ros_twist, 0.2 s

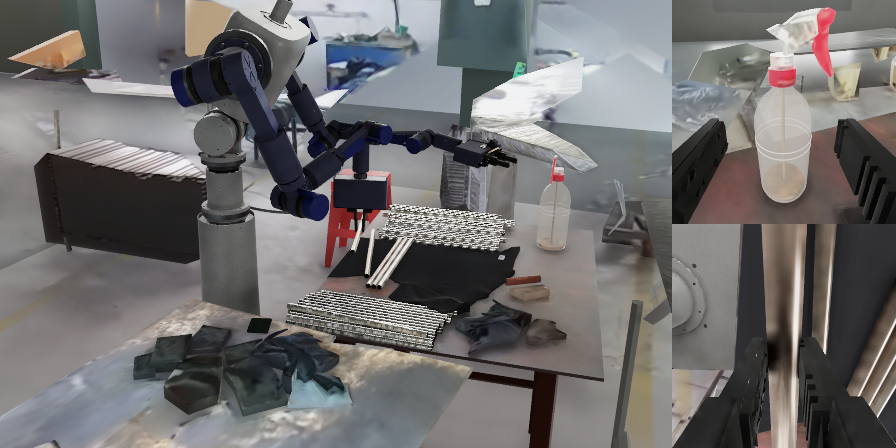R 340 68 90, 0 0 -100, 100 4 0, 13. L 755 303 237, 89 -44 -13, -45 -89 -1, 49. Base. Camera 617 -1970 850, -16 93 -34, 99 17 0

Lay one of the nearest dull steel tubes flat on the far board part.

right_twist: {linear: {x: 0.019, y: -0.084, z: 0.022}, angular: {x: 0.00, y: -0.02, z: 0.02}}
right_gripper: {position: 0.000}
left_twist: {linear: {x: -0.001, y: 0.002, z: -0.001}, angular: {x: 0.00, y: 0.00, z: 0.00}}
left_gripper: {position: 0.049}
cmd_vel: {linear: {x: 0.000, y: 0.000}, angular: {z: 0.00}}
